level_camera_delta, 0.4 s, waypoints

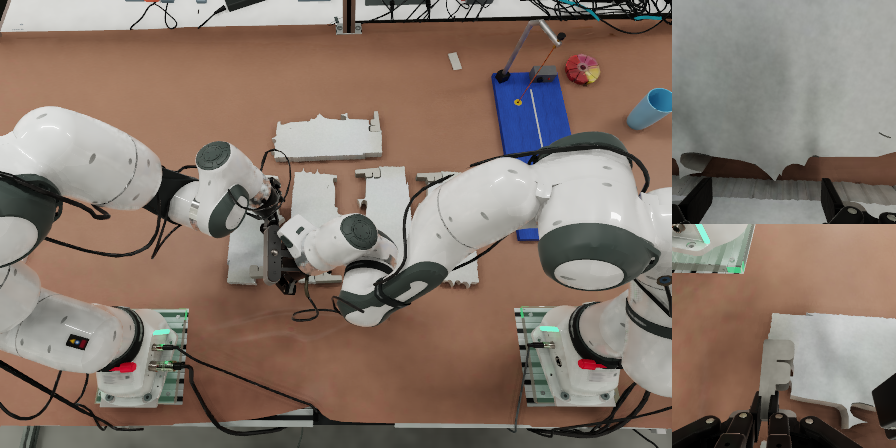R -174 967 208, -58 81 -4, -5 1 100, 10. L -169 1005 368, 20 98 0, 0 0 100, 88. Camera 1047, -2 94 33, 100 2 0

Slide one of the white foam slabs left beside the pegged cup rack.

R610470560498524498490 L502526500500500500500
